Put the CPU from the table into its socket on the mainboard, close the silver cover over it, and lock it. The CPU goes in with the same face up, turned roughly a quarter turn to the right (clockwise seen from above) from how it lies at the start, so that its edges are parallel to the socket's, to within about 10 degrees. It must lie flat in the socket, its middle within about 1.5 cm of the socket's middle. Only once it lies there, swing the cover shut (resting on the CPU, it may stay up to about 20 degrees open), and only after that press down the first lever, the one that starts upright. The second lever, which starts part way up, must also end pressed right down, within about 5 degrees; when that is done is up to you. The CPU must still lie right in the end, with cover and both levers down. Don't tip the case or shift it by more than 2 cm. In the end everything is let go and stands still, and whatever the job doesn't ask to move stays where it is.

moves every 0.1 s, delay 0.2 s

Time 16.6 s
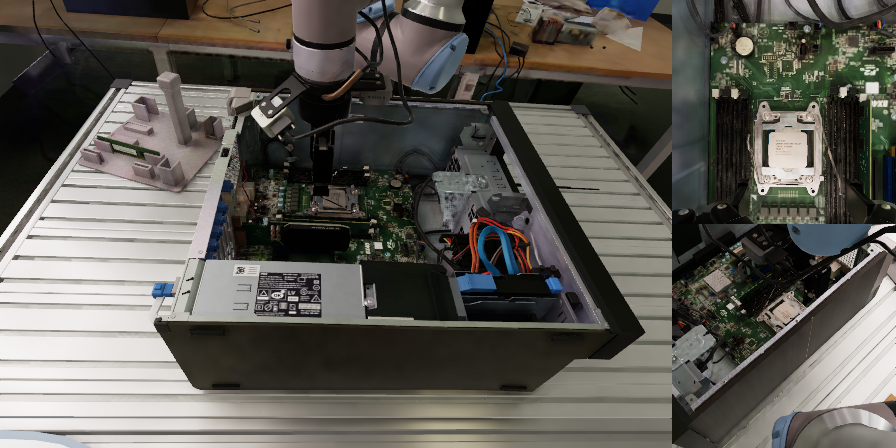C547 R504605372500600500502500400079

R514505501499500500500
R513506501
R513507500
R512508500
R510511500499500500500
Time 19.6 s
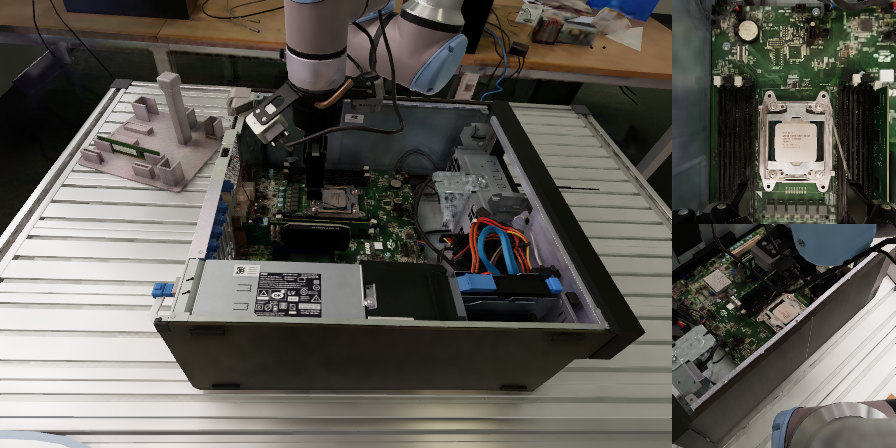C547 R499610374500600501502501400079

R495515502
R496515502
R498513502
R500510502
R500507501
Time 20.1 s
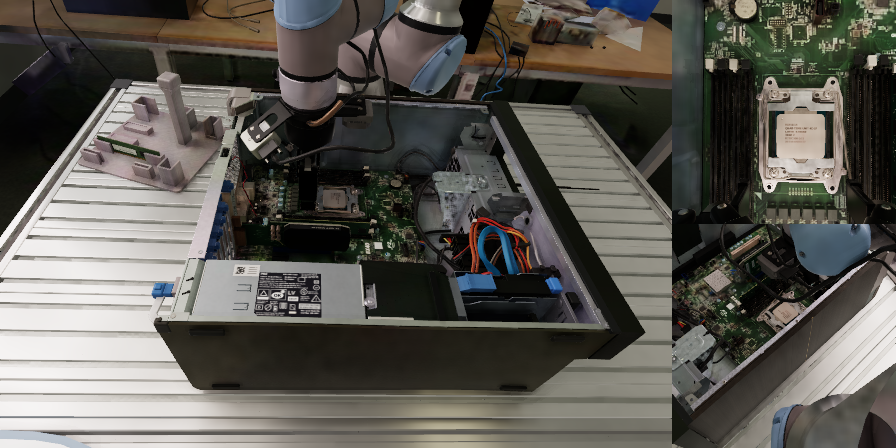C547 R497616375500600502502502400079

R500505501
R500503500
hold
R500486498499500500500
R501471495497500500500
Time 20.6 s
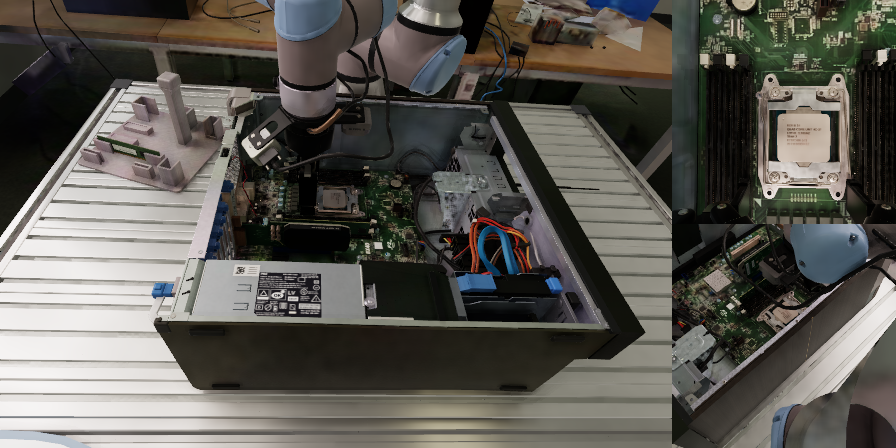C547 R497618375500600502502502400079

R501451492
R502443491
R503436492
R504435494
R504437496
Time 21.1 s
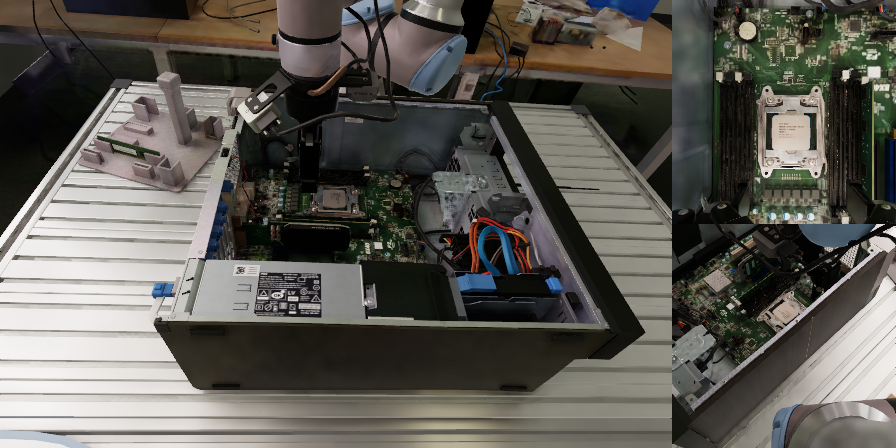C547 R498598372500600500502500400079

R503440496
R502464498
R501485499
hold
hold
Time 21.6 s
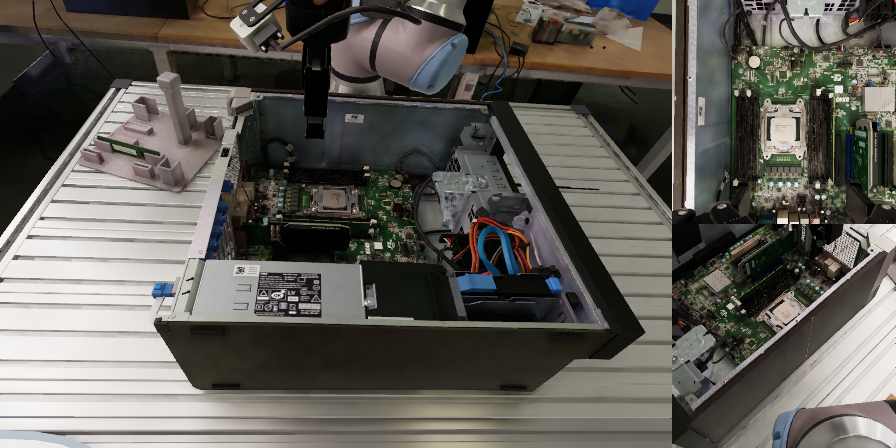C547 R499577371500600500502500400079

hold
hold
hold
hold
hold
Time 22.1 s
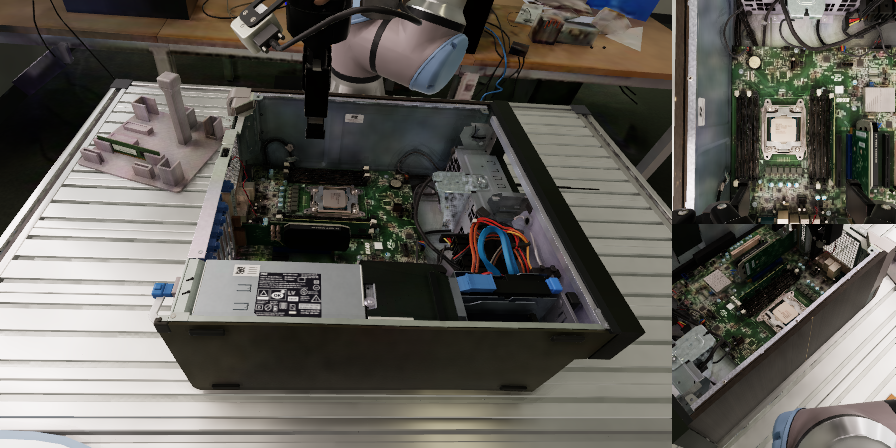C547 R499577371500600500502500400079

hold
hold
hold
hold
hold
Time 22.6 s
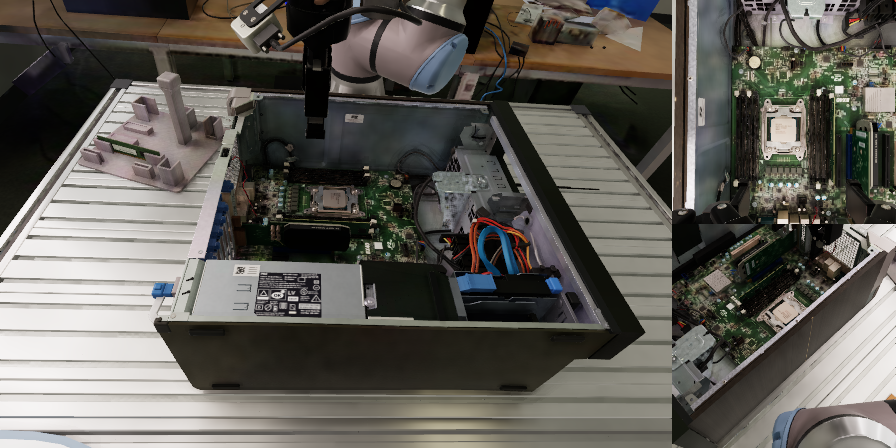C547 R499577371500600500502500400079

hold
hold
hold
hold
hold
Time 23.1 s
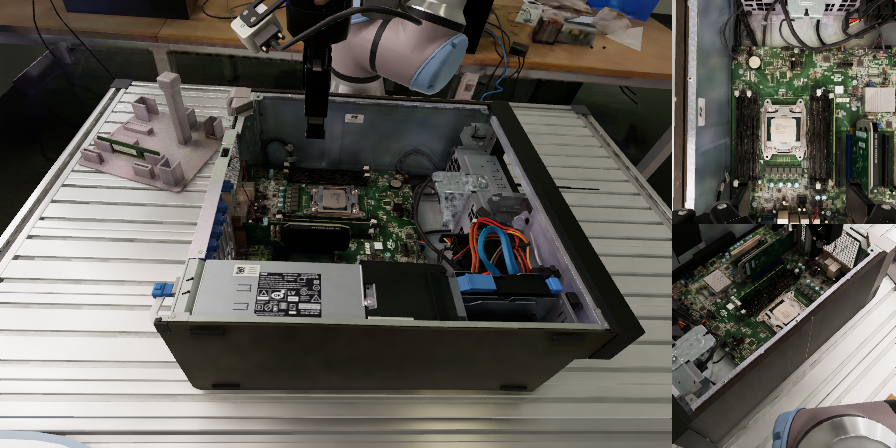C547 R499577371500600500502500400079

done
